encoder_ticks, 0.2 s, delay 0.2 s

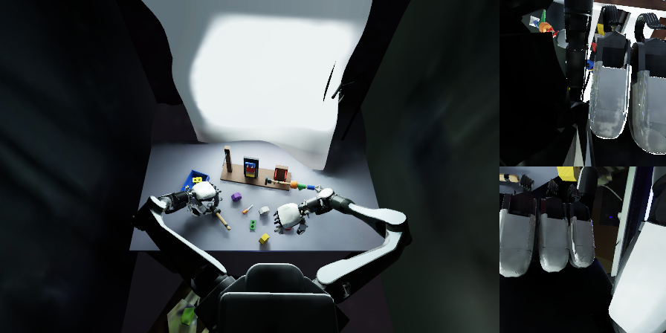R joints -36 -59 63 -93 58 2, 257 -103 68, -70 -6 -71, 9 -100 0, 57, tips 41 118 75, 45 35 81, 22 79 11, 36 77 -2, 48 77 -19. L joints 69 -60 86 31 -64 19, 362 249 25, -40 -49 -77, 75 -66 3, 25, tips 21 -98 80, 21 -47 81, 16 -73 18, 32 -72 8, 49 -71 -4. Camera -127 50 1248, 51 3 -86, 6 -100 0
1636,1378,2761,994,2711,2072,57,41,118,75,45,35,81,22,79,11,36,77,-2,48,77,-19,2836,1362,3024,2405,1318,2266,25,21,-98,80,21,-47,81,16,-73,18,32,-72,8,49,-71,-4

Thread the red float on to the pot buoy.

1617,1325,2836,1011,2732,2055,64,41,117,75,45,35,81,22,79,11,36,77,-2,48,77,-19,2836,1362,3024,2405,1318,2266,10,21,-98,80,21,-47,81,16,-73,18,32,-72,8,49,-71,-4
